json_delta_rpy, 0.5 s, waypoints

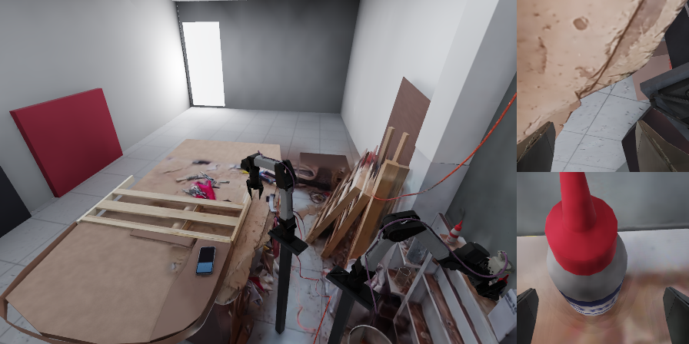R 294 -615 170, 45 -80 -39, -87 -49 0, 71. L -13 468 200, 0 -2 -100, 82 -57 1, 44. Camera -801 -405 1064, 59 63 -50, 73 -68 0

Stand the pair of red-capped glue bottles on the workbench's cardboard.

{"right": {"position": {"x": 15.3, "y": -17.6, "z": 3.4}, "rotation": {"roll": -2.1, "pitch": -1.0, "yaw": 1.8}}, "left": {"position": {"x": 0.2, "y": 0.0, "z": -0.1}, "grip": 0.50}}
